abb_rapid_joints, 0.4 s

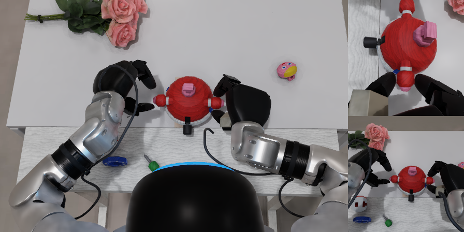R joints -51 -38 70 -15 31 59 -65, 314 -48 80, 36 50 -79, 92 -6 39, 25, tips -9 60 127, -13 94 124, -48 36 55. L joints -40 42 -39 -10 2 48 2, 328 92 101, -3 -63 -78, 100 -7 2, 33, tips 19 63 125, 19 103 129, 51 47 52. Camera -1 2 845, 35 5 -93, -1 -100 -6
T_ROB_R: MoveAbsJ [-51.3,-37.6,70.0,-15.0,31.4,59.1,-65.1], vmax, fine, tool0;
T_ROB_R: g_MoveTo 25.5;
T_ROB_R: Set_thumb [-9.2,60.1,126.8];
T_ROB_R: Set_index [-13.3,93.9,123.8];
T_ROB_R: Set_middle [-47.5,36.4,55.3];
T_ROB_L: MoveAbsJ [-39.5,42.3,-39.5,-10.3,1.7,48.4,2.0], vmax, fine, tool0;
T_ROB_L: g_MoveTo 32.5;
T_ROB_L: Set_thumb [19.3,63.3,124.6];
T_ROB_L: Set_index [18.8,103.0,129.3];
T_ROB_L: Set_middle [51.4,46.8,52.1];

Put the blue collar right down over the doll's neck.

T_ROB_R: MoveAbsJ [-50.9,-41.0,67.8,-21.5,33.4,62.8,-66.0], vmax, fine, tool0;
T_ROB_R: g_MoveTo 37.2;
T_ROB_R: Set_thumb [-9.6,58.0,127.3];
T_ROB_R: Set_index [-13.5,94.6,124.0];
T_ROB_L: MoveAbsJ [-39.5,42.3,-39.5,-10.2,1.7,48.4,2.0], vmax, fine, tool0;
T_ROB_L: g_MoveTo 37.8;
T_ROB_L: Set_thumb [19.1,64.1,124.5];
T_ROB_L: Set_index [18.6,102.3,129.1];
T_ROB_L: Set_middle [51.4,46.8,52.0];
